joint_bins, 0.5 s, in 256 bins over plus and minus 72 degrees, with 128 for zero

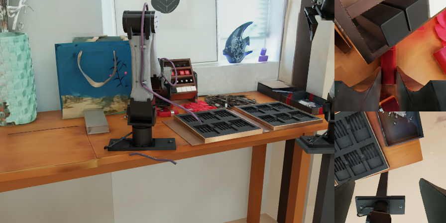R joints -12 85 110 -87 -6 -9, 273 -354 304, 48 0 -87, -2 -100 -1, 87. L joints -10 89 20 40 9 -1, 342 220 22, 82 -31 -48, -31 -95 9, 18. Camera -1015 268 444, 95 -3 -31, -4 -100 0

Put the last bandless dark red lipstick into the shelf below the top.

128 128 128 128 128 128 255 125 118 132 108 125 126 39
